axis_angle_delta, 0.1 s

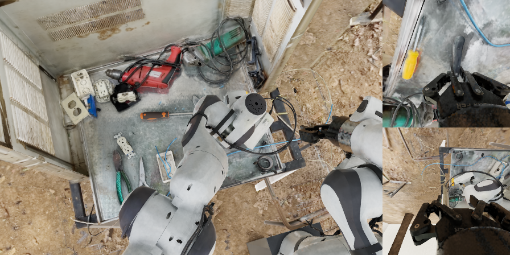R 345 -358 394, 45 1 -89, -3 100 0, 88. L 505 -191 18, 14 12 -98, -61 79 1, 23. Camera 178 42 1255, 28 -8 -96, -27 -96 0

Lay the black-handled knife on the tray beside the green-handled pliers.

left position: 0.0 -0.3 1.2; rotation: -0.47 -0.12 -0.87 1.0; gripper: 0.0
